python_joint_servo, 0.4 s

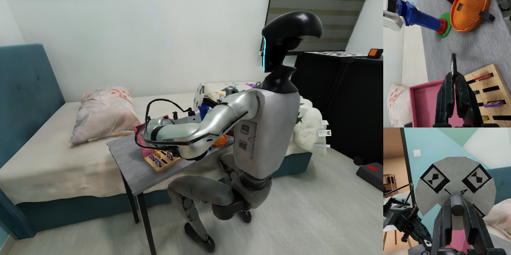R joints -14 -22 39 -25 32 -8 10, 234 69 325, 45 73 52, 88 -45 -14, 15. L joints 16 72 4 3 -1 -60 -32, 210 193 229, 43 -75 -50, -59 19 -79, 4. Camera -272 501 563, 70 -51 -49, -59 -81 0
right.servo_j([-0.248, -0.381, 0.674, -0.442, 0.559, -0.145, 0.178])
right.gripper.move(0.015)
left.servo_j([0.275, 1.248, 0.070, 0.044, -0.026, -1.050, -0.556])
left.gripper.move(0.004)

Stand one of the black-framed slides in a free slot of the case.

right.gripper.move(0.000)
left.servo_j([0.127, 1.337, 0.082, 0.047, 0.162, -1.038, -0.637])
left.gripper.move(0.000)
